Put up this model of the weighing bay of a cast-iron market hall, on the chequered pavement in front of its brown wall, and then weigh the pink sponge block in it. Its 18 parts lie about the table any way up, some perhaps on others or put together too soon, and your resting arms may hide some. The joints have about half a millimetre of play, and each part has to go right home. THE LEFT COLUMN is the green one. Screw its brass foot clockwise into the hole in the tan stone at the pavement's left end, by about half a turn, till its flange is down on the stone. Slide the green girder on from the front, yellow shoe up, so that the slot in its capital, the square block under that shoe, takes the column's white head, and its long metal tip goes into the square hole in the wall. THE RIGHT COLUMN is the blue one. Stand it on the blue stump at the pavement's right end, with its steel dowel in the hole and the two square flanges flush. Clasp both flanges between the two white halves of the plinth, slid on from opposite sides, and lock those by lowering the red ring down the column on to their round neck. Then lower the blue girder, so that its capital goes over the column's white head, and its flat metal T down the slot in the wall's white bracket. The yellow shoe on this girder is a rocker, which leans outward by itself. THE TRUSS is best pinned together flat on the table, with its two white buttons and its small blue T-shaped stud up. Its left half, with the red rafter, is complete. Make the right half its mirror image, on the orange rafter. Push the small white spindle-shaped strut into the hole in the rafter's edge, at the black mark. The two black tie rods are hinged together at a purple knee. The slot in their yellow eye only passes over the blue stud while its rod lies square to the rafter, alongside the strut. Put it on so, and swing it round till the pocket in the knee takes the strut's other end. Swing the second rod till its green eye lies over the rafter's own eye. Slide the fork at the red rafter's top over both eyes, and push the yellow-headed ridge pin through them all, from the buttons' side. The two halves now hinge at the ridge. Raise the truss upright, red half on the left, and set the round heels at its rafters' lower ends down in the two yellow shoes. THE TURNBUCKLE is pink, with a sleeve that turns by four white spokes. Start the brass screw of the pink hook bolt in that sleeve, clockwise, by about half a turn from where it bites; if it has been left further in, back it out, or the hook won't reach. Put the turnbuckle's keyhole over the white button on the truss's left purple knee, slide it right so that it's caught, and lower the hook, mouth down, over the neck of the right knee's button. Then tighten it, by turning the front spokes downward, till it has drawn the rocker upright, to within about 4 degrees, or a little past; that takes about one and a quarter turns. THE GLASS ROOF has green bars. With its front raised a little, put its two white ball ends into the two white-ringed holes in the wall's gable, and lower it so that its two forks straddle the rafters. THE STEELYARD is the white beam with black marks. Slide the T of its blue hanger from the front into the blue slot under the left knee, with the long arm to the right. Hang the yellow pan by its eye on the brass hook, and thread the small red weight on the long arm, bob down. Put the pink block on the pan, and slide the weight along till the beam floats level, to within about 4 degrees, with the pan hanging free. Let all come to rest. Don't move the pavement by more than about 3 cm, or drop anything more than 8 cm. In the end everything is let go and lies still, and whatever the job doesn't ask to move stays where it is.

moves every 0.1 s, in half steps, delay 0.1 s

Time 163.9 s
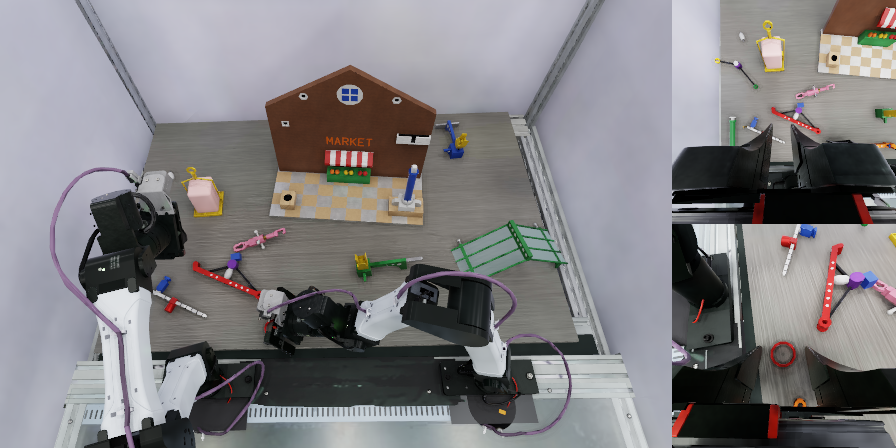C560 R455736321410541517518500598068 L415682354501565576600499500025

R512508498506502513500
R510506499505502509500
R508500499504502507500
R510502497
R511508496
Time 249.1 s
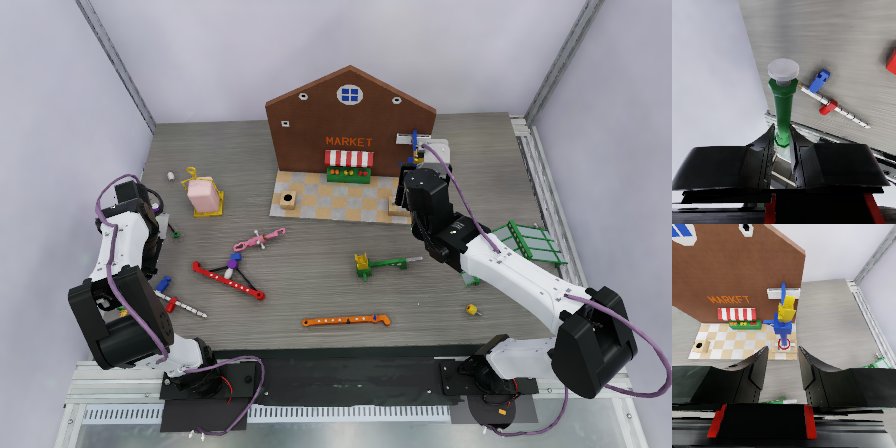C560 R540686386508530595600502491046 L381716342456590499590544494019

L549470547530490534490
L542472545529490533490
L545472549536490533490
L546470552540488531490
L541470548537490530490
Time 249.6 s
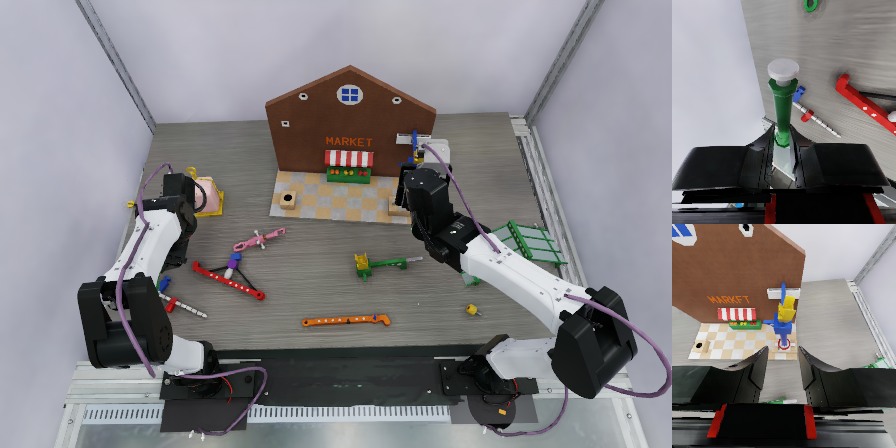C560 R540686386508530595600502491046 L393714351445582512583556499019

L545468555540490527490
L546466557544490526490
L539468555541490524490
L548466564545492523490
L550464570549490522490
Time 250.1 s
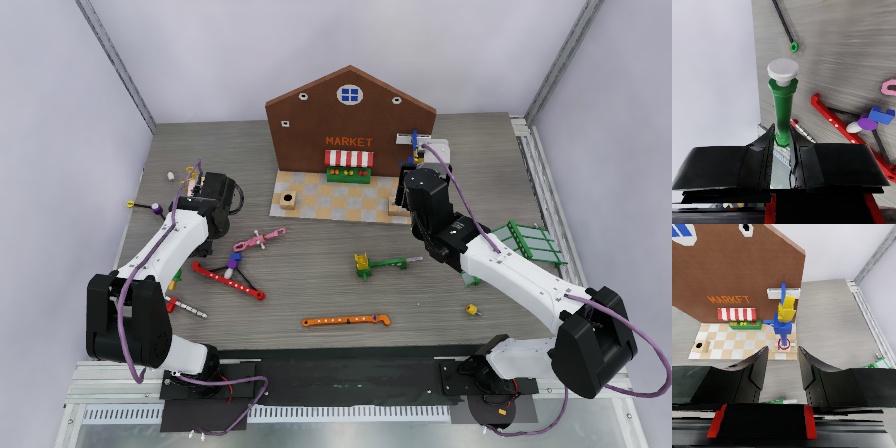C560 R540686386508530595600502491046 L405712359437573528577563509019

L542462566548490518490
L550458572551492515490
L550456572555492514490
L544458566550494513490
L552458569554496510490
